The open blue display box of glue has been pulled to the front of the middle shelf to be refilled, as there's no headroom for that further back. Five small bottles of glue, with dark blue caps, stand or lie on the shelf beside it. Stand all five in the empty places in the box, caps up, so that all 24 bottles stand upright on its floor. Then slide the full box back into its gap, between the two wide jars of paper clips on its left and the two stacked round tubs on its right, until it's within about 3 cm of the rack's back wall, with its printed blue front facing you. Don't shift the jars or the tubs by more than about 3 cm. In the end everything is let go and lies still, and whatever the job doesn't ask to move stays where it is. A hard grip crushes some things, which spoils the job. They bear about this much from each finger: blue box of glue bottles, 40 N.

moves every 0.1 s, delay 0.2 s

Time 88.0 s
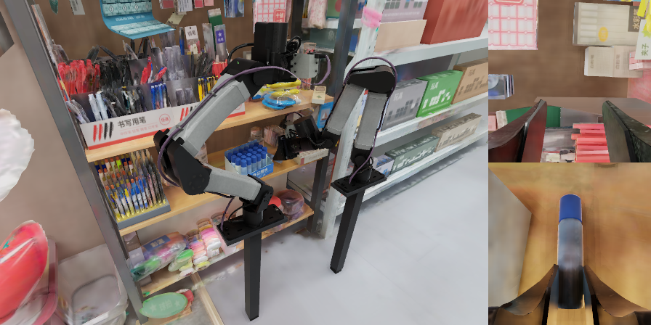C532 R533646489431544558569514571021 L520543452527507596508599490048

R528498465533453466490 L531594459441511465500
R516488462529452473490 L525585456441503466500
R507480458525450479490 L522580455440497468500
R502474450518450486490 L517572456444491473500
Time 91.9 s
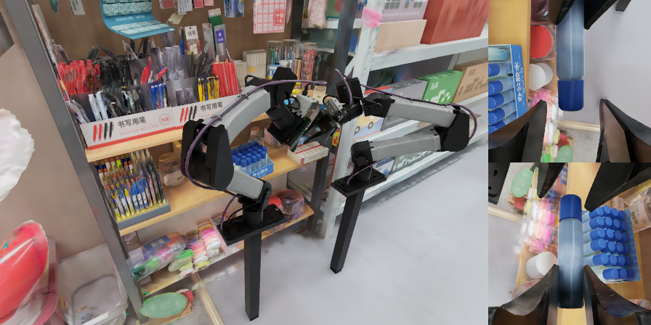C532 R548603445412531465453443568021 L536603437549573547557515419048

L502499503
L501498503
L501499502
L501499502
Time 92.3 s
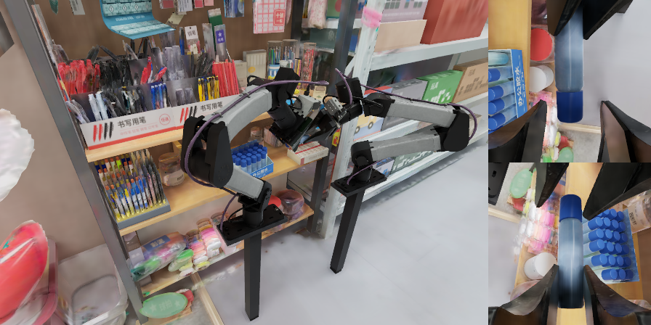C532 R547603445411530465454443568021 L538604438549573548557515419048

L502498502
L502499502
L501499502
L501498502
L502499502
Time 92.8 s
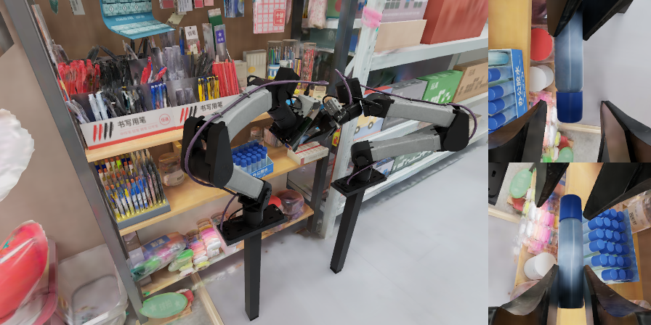C532 R547603445411531465454443568021 L538604438549573548557515419048

L502498502
L502498502
L502498502
L502499502
L502499502
L502499502500501499463
L502499502500501499463
L502498502500501499477
L503499501500501499491
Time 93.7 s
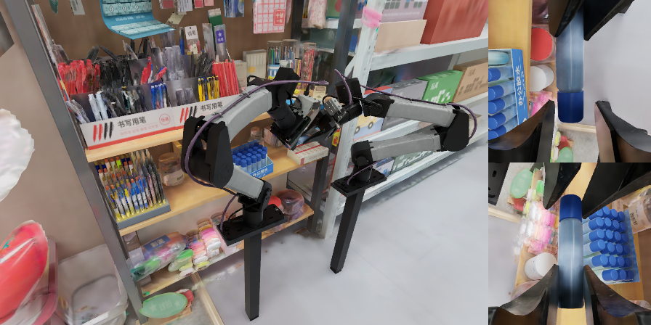C532 R547603445412531465453443568021 L538604438549573548557515419028

L503499501500501499491
L503499501500501499491
L503498501
L503498501
L503498501
L503498501
L503498501
L503498501
L503498501
L503498501
L502498501
L502498501
L502497501
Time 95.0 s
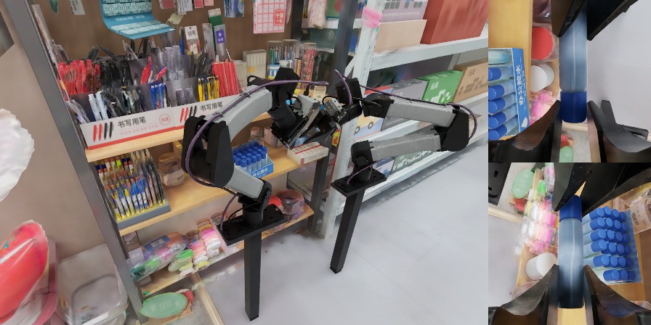C532 R547603445412531464453443568021 L537604438548574548557515419021

L502497501
L502497501
R500499500500500501528 L502497501
R500499500500500501528 L502497500
R500499500500499500521 L502497501
L500496501
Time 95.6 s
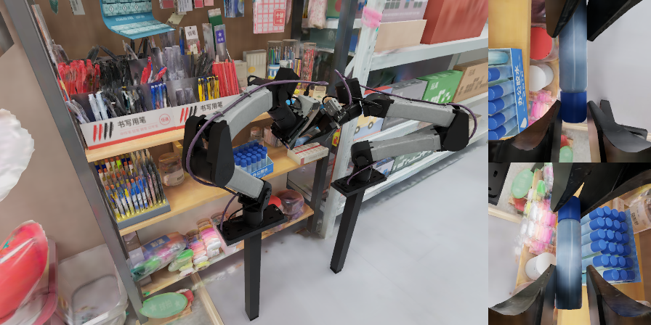C532 R547603445412531464453443568027 L538604438548574547557514419021

R501501499 L499496502
R501501498 L499496502
R502501498 L499496502
R514496493499496498500 L498496502
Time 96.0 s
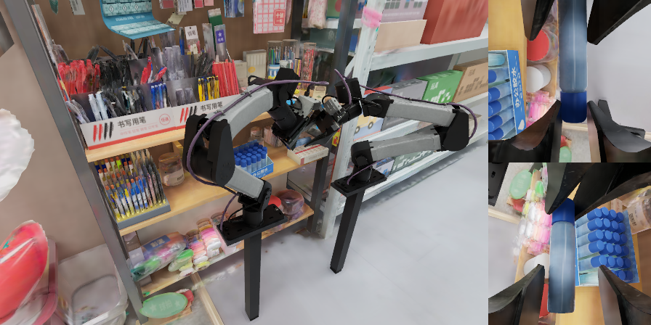C532 R547603445411530465454443568047 L538605438550574546556513418021

R526491488498494496500 L498496502
R535484481496490496500 L498496502
R540479474493487497500 L498496502
R538488457485478494500 L498496502
R536496441477469491500 L498496502
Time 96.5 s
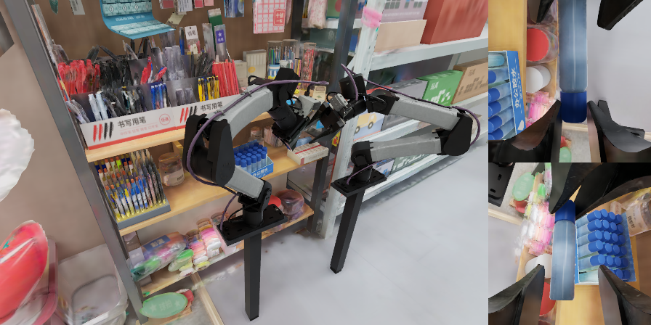C532 R551598444412529462452443566047 L539605438550574545556513418021

R543506424474458488500 L489498508508504512490
R552509416473451488500 L480500515513509525490
R558508419480447493500 L476501525517517539490
R561508428486447499500 L474504530518523548490
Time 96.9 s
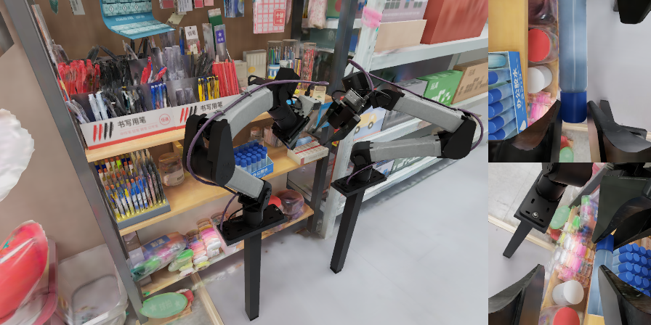C532 R560595430428524435433453558047 L538604439548574546554517417021

R561501442491449509500 L473507532516528555490
R560500451493450515500 L472506531515531559490
R555501463494456515500 L473504529512533560490
R550503471494461516500 L474502527509533561490
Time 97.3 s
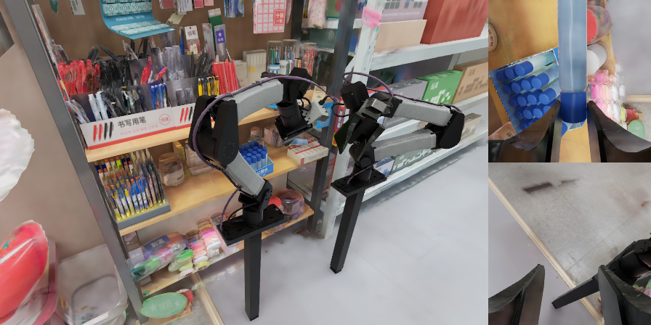C532 R577598408475514404411456516047 L536606448528582549521545413021

R539502481495471513500 L474499525507532561490
R531503487496478510500 L475498524504532562490
R520504493498487505500 L473502521501532565490
R513507497499492500500 L471504520498532567490
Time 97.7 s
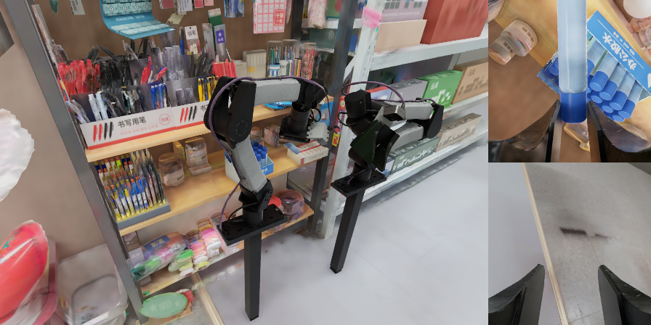C532 R591600399512509401417446485047 L534610456504586550473549417021

R505506500501497498500 L472504523497529565490
R502505502501500496500 L472505526497526563490
R503504502501500496500 L473507523496521551490
R504504502501500495500 L475508520496516540490
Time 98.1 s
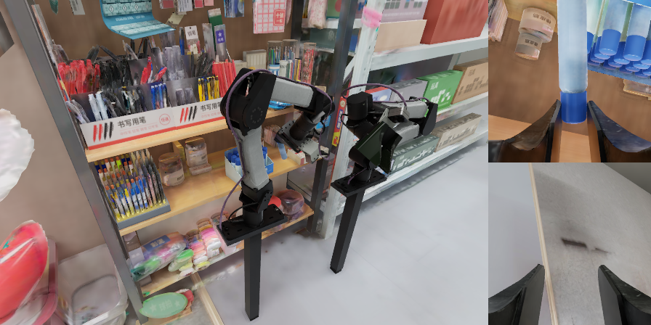C532 R594600397521508403423440479047 L531614465472579554426518435021

R504504502501499496500 L477504511498508525490
R504504502502499495500 L480502502499503514490
R505504502502499495500 L487499497499501508490
R505505502502499495500 L491497495499500506490
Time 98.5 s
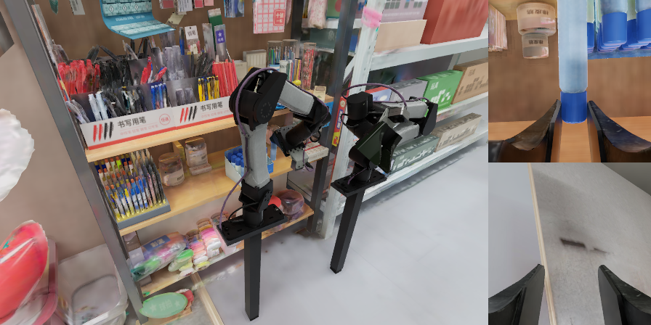C532 R594600397521508402423440479047 L527617472459571557416495446021

R505504502502499495500 L491497494499500506490
R505504502502499495500 L491497494499500506490
R505505502502499494500 L491496494499500506490
R505505502502499494500 L490496494499500507490
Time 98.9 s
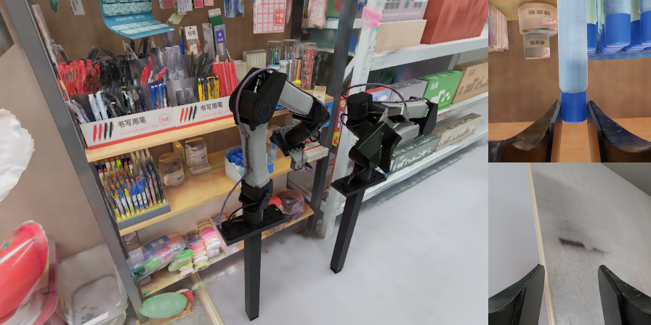C532 R594600397521508402424439479047 L527617472460572557416496447021

R505505502502499494500 L490496494499500507490
R505505502502499494500 L490496494500500507490
R505505502502499494500 L490496494500500507490
R505505502502499494500 L490496494499500507490
R505505502502499494500 L490496494499500507490
R505504501502500495500 L490496494499500507490
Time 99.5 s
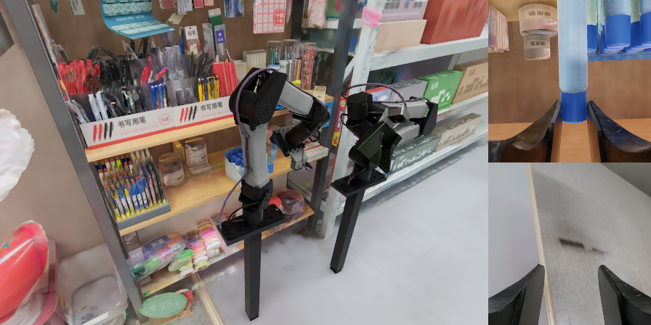C532 R594600397521507403424439479048 L528618472460572557415496447021

R503502501501500497500 L490496494499500507490
R502502501 L490496494500500507490
R502501501 L490496494500500507490
R503501500 L490496494500500507490
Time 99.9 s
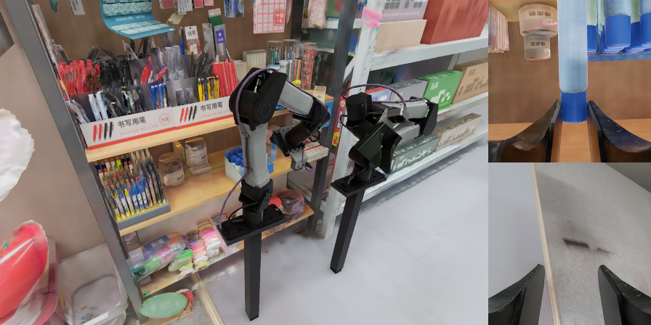C532 R595600397521508403422441478048 L528618472460572557415496447021

R502501500 L489496494499500507490
R502502501 L489496494499500507490
L490496494500500507490
R502501501 L490496494500500507490
R502501500 L490496494500500507490
R502502500 L489496495500499507490
R502501501 L489496495500499507490
R502502501 L489496495499499507490
R502502501 L490496494499499506490
R502501500 L490496494499500506490
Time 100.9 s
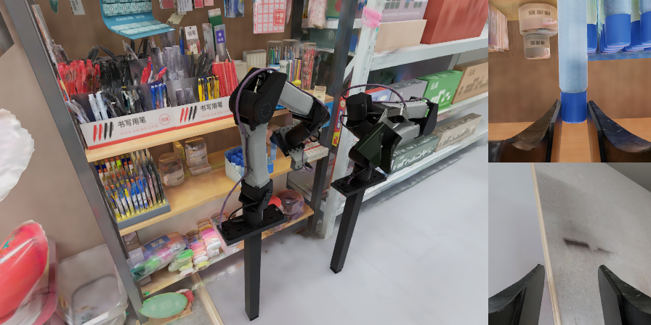C532 R595600397521508403422441478048 L528618472460572557416496447021

R502501500 L484497499501500508490
R502501501 L477498504504500510490
R502501501 L475505505504500510490
R502501501 L476510506504499509490
R502501500 L487521504501500506490
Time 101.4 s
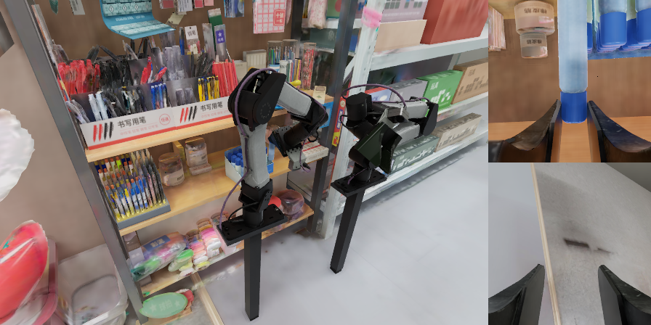C532 R595600397521508403422441478048 L525618473458570558416494446021

R502501500 L494530502499500504490
R502501500 L497533500498500504490
R502501501 L496534499497500505490
R502501501 L495528498498500504490
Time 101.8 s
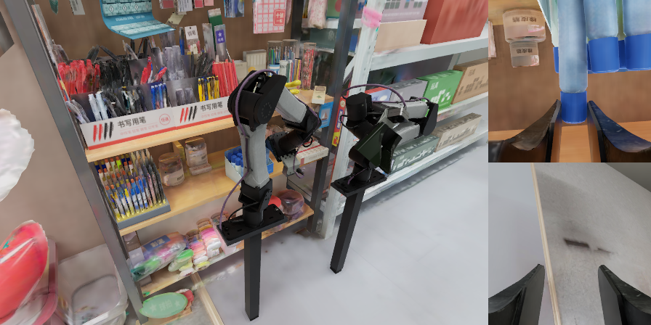C532 R595600397522508403422441478048 L521623474456568558416493446021

R502501501 L495523497498500504490
R502501500 L494519497498500504490
R502501500 L494516496497500505490
R502501501 L496508497498500504490
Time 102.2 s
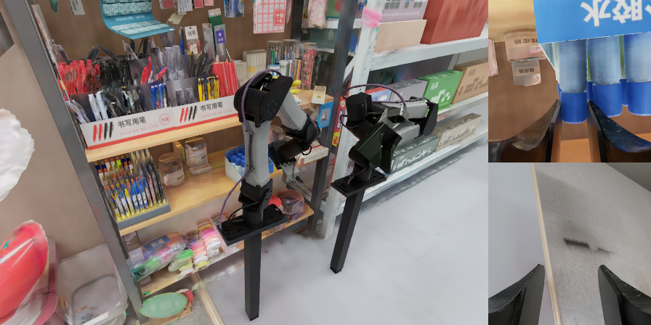C532 R595600397522508403422441478048 L522632474455569558416491446021

R502501501 L498502498499500503490
R502501501 L498502498
R502501500 L498502498499500503490
R502501500 L497502498
R502501501 L497502498
R501501501 L497502498
R502501501 L497502498
R502501500 L497502498499500503490
R502501500 L497502498
R502501500 L497502498
R502501501 L497502498
R502501501 L497502498
R502501501 L497502499
R502501500 L497502499
R502501500 L497502499
